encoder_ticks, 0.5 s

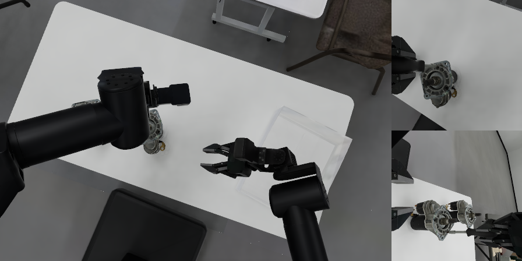R joints -69 -51 80 -84 -52 10 73, 452 -121 285, -26 82 -50, 96 21 -17, 35. L joints -120 4 -130 -71 92 70 -34, 510 98 310, 1 10 -100, -87 -48 -5, 23. Camera 430 -98 1156, 9 4 -99, 36 -93 0
1258,1465,2956,1088,1455,2160,2877,35,686,2095,569,1242,3093,2845,1658,23

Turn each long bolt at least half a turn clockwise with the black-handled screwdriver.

1258,1465,2956,1088,1455,2160,2877,35,709,2102,586,1246,3091,2850,1673,0
